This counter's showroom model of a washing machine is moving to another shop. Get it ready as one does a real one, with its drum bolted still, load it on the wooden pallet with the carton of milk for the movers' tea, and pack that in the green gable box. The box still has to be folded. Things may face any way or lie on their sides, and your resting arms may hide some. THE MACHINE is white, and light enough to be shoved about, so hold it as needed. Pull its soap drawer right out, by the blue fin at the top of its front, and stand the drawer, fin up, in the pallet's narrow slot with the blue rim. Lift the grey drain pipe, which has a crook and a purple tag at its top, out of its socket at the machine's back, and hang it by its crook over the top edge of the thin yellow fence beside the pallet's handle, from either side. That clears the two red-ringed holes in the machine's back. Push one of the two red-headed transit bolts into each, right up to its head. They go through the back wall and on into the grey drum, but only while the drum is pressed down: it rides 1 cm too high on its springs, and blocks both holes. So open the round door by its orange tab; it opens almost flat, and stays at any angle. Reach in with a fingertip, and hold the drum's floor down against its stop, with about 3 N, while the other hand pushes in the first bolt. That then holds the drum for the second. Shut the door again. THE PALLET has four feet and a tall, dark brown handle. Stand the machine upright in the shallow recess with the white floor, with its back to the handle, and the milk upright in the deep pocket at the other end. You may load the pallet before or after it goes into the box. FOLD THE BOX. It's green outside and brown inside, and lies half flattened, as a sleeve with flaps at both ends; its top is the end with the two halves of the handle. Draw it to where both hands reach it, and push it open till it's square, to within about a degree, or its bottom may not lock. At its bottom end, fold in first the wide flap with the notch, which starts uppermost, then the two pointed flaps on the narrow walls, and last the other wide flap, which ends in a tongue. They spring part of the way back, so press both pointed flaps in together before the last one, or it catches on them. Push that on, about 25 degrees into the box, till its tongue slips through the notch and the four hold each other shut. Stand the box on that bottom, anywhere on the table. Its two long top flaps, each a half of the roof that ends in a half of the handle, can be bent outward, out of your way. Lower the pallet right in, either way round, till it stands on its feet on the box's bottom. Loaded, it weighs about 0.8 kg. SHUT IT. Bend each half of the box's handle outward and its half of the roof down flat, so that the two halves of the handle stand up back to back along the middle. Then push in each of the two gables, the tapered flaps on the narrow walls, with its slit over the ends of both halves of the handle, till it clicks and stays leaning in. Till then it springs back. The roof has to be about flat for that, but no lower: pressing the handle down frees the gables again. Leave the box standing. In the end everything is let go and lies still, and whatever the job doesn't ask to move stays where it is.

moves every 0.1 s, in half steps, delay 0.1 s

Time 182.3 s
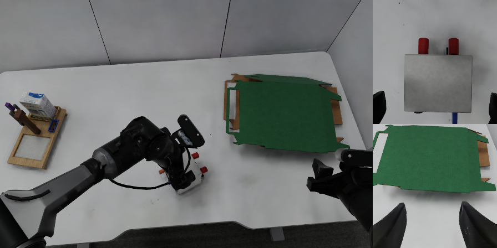C563 R573643304500564577600501499049 L494677314523596513548501412099

R499500507 L497504499
R500500509 L496504500
R500500509 L496502500
R497500508 L497502499
R497500508 L497502499
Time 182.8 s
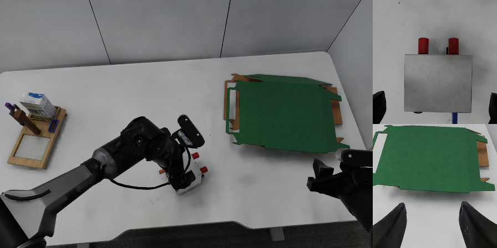C563 R573643304501564577600501498049 L494677314523597513548501412099

R497500508 L497502499
R499500507 L497502499
R499500507 L497502499
R497500508 L497502499
R497500508
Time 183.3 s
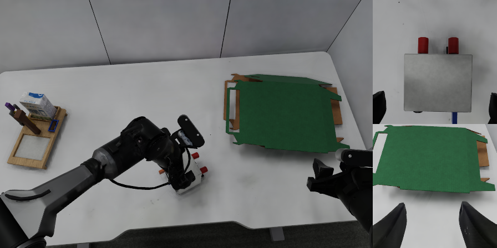C563 R573643303501564577600501498049 L494677314523597513548500412099

R497500508
R499500507
R497500508
R497500508
R497500508
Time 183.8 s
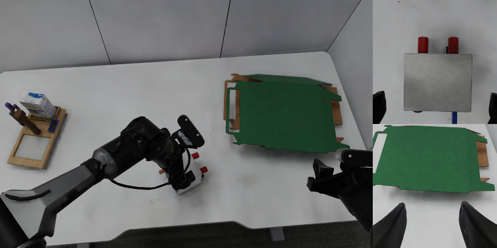C563 R573643303501564577600500498049 L494677314522597513548500412099

R497500508 L504524503
R497500508 L506544504
R497500508 L507544505
R497500508 L511540508
R497500508 L513532509504502498500
R496500509 L513528509
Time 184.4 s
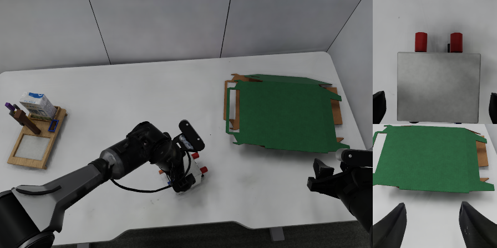C563 R573643303501564577600500498049 L494685314521597511548500412099

R496500509 L512522505
R497500508 L511518504
R497500508 L513514503
R497500508 L513516503
R497500508 L513516503
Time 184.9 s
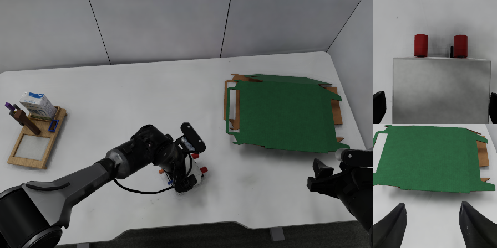C563 R573643303501564577600501499049 L495690315521597512549500413099

R499500507 L513516503
R500500509 L510512502
R497500508 L509506500
R497500508 L509502500
R497500508 L509500500
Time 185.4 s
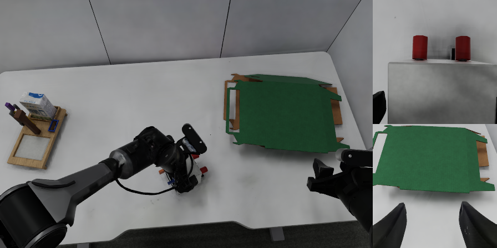C563 R573643303501564577600501499049 L496692315521597512549500413099

R497500508 L509500500
R497500508 L509500500
R497500508 L509500500
R500500509 L506500499
R500500509 L504500500
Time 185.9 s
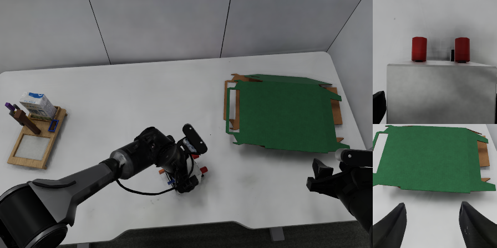C563 R573643304501564577600501498049 L496692315521597512548501413099

R497500508 L504500500
R496500509 L504500500
R497500508 L504500498
R497500508 L504500498
R496500509 L504500498
R496500509 L504498500
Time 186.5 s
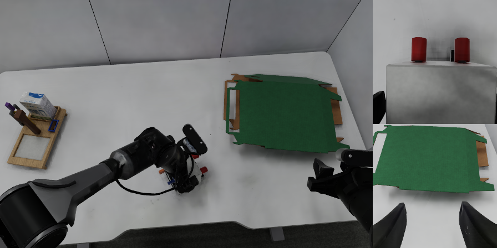C563 R573643303501564577600500498049 L496692315521597513548501412099

R497500508 L504498500
R497500508
R497500508
R497500508
R497500508
R497500508 L502498499501500497460
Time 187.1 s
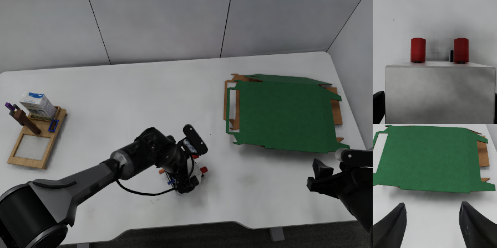C563 R573643303501564577600501499049 L496692315521597513548501412099

R500500509 L502500499499500498460
R500500509 L502500499499500498460
R497500508 L500498500500500500460
R497500508 L500500500500500500460
R496500509 L500500500500500500460
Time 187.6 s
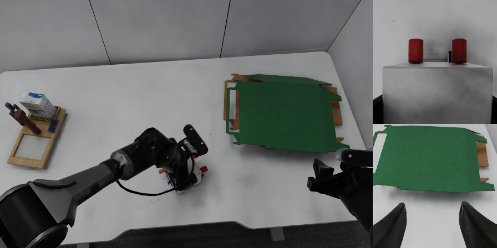C563 R573643303501564577600500499049 L497692315522597513547501412084

R497500508
R497500508
R497500508
R497500508
R497500508
R497500508
R497500508
R497500508
R500500509
R499500507
R498502505
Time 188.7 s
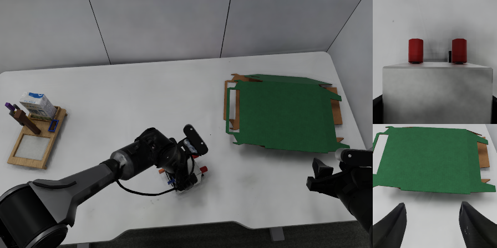C563 R573643304501563577600500498049 L497692315522597513547501412084

R498502505
R498502505
R498502505
R498500505
R498502505
R498500505
R496500506
R498500505 L500486500
R498500505 L500474500
R496500506 L500460500
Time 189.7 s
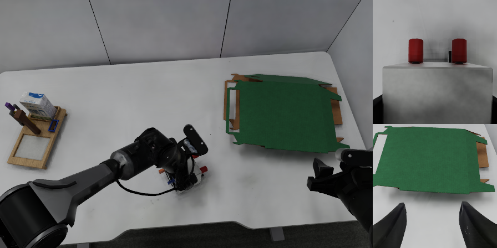C563 R573643304501563577600500498049 L497692315521597513547501412084

R496500506 L501446502
R496500506 L503436505
R496500506 L507428510507498492490
R498500505 L508430512509498491490
R498500505 L508436512509498491490
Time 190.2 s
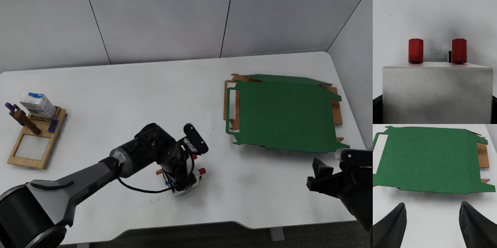C563 R573643304501563577600501499049 L495688313519598509547499412084

R498500505 L508448512507498492490
R498500505 L508456512507498492490
R498500505 L508458512508498494490
R498500505 L508460512508498494490
R498500505 L508460512507498492490
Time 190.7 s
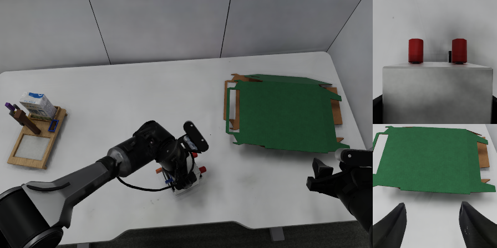C563 R573643304501563577600501499049 L496686314519598509547499412084

R498500505 L508460512507498492490
R498502505 L506462512507498492490
R499502503 L506462512507498492490
L508462512509498491490
L508462512509498491490
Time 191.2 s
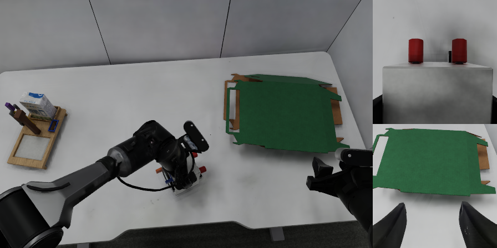C563 R573643304501563578600501499049 L496686314519598509547499412084

L506462512507498492490
L506462512507498492490
L508462512507498492490
L508462512507498492490
L506462512507498492490
L477462503506494495490
L448462495503490496490
L410464485499482498490
L383468481496476500490
L369470481495472498490
L367470480495470498490
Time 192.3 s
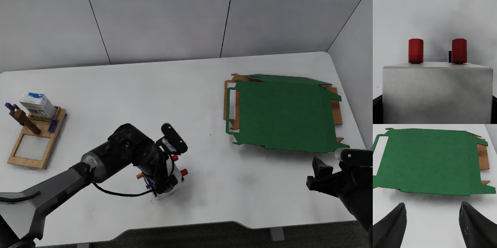C563 R573643304501563578600501499049 L477684309515599507556497417084

L368472487498470496490
L368472491501468497490
L367474498503466496490
L367476503503466496490
L369476508505466497490
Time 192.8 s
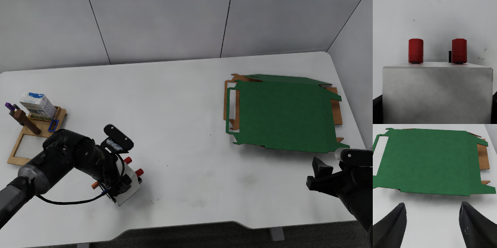C563 R573643304500562578600501499049 L451682306513599507572495431084

L371476512505466497490
L374476517508466498490
L376478520508466498490
L374478526509466500490
L372476531509466500490
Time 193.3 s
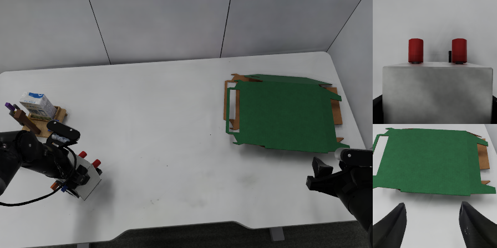C563 R573643304500563578600501499049 L422680309511599512588496454084

L368474540512468501490
L368474549513468503490
L367474552513470503490
L366474555514470502490
L382476560515476503490
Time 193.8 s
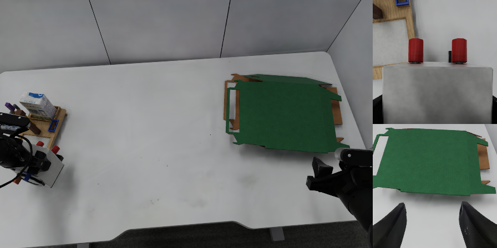C563 R573643304500563578600501499049 L395679317507598518597498475084

L399478562513480504490
L440482567511486504490
L468484570511492504490
L488484560510494502490
L497482551510496502490
